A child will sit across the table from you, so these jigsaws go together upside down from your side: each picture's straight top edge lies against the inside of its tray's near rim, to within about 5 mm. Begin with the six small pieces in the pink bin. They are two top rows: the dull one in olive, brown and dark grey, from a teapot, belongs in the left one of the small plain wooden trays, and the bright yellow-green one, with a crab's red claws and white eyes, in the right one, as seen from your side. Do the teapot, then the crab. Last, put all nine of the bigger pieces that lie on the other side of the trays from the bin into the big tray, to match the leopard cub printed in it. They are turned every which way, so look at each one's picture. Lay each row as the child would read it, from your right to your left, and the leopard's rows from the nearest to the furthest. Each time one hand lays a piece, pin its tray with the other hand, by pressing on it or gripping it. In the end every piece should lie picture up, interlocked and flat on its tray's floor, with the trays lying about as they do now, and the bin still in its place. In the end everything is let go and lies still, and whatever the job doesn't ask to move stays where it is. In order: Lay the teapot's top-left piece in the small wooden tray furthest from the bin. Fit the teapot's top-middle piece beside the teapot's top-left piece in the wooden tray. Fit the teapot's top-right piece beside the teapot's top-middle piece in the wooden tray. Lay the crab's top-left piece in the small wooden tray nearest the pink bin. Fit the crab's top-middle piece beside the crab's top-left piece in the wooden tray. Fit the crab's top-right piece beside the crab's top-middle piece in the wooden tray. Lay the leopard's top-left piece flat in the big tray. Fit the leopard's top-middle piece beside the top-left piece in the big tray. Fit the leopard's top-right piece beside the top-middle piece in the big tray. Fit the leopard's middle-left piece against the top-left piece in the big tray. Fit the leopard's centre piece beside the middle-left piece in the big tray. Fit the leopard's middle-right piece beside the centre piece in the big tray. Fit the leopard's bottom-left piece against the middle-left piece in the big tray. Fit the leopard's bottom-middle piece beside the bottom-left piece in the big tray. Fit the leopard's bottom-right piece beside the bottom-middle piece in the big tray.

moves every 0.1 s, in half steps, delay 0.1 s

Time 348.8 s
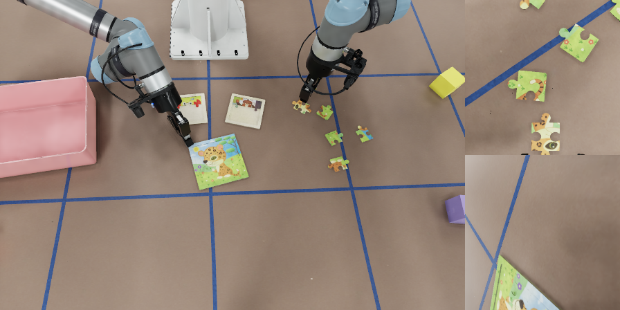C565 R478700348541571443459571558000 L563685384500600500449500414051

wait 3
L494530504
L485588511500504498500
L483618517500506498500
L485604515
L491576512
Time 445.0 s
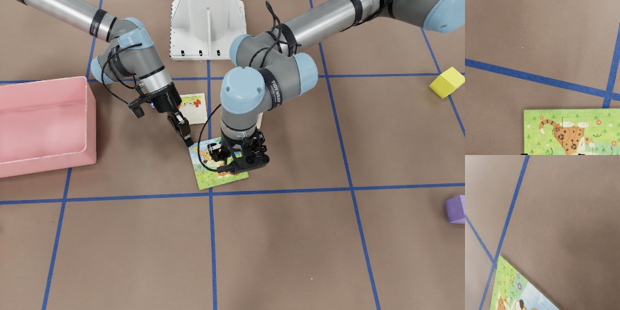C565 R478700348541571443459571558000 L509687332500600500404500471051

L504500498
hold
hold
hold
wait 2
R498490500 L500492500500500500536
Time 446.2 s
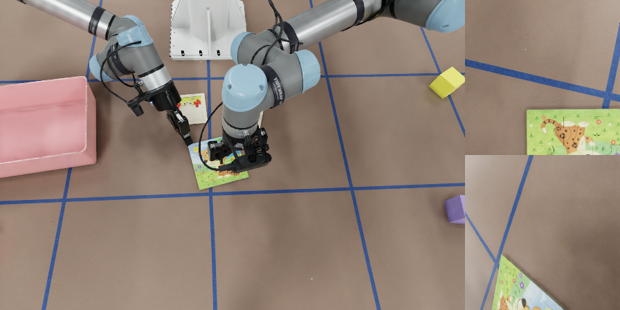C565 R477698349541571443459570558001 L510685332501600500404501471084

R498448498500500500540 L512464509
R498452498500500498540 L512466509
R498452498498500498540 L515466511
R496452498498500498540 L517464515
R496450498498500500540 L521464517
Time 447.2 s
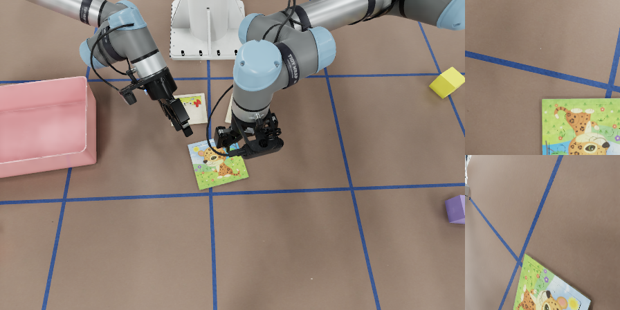C565 R476685349541571443459570558085 L515674336501600500404501471087

R494454498 L529468524
R494458498 L527470521
R496468498 L521478517
R496478498 L513484511
R498484498 L508490506
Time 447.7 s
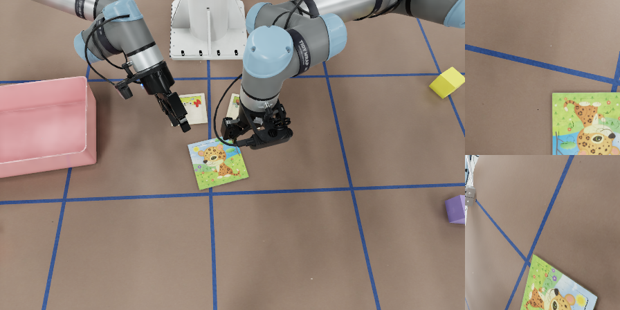C565 R475679348541571443458570558088 L518670339501600500404501471087

R500490498 L504494502
R500492498 L502498502
R500494498
R500494498
R500496498
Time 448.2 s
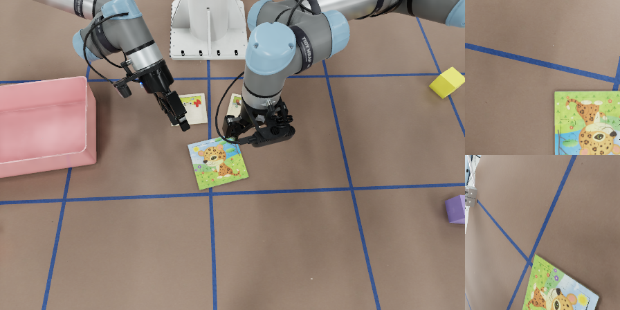C565 R475678348541571443458570558088 L519669340501600500404501471087

hold
hold
hold
hold
hold
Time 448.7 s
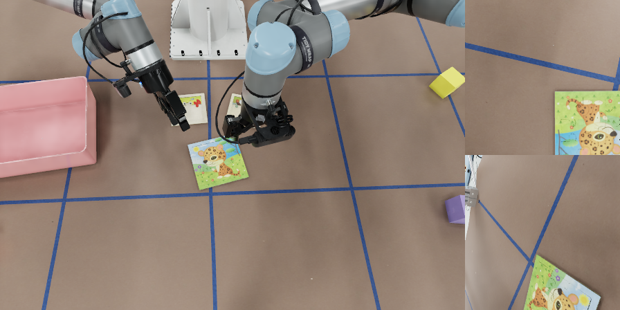C565 R475677348541571443459570558088 L519669340501600500404501471087

hold
hold
hold
hold
hold
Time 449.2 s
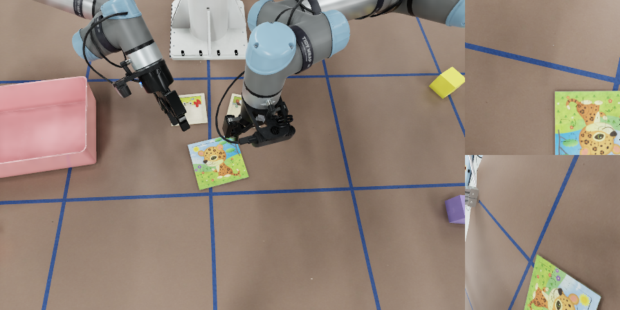C565 R475677348541571443459570558088 L519669340501600500404501471087

hold
hold
hold
hold
hold
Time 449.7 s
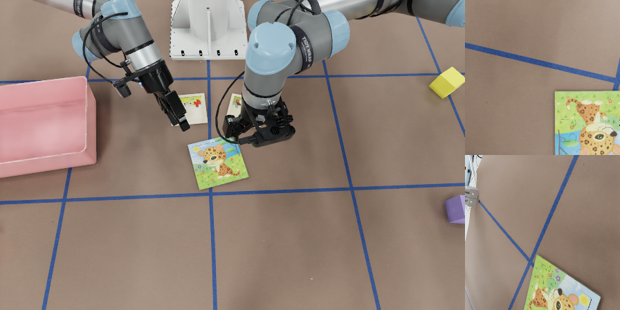C565 R475677348541571443459570558088 L519669340501600500404501471087

done
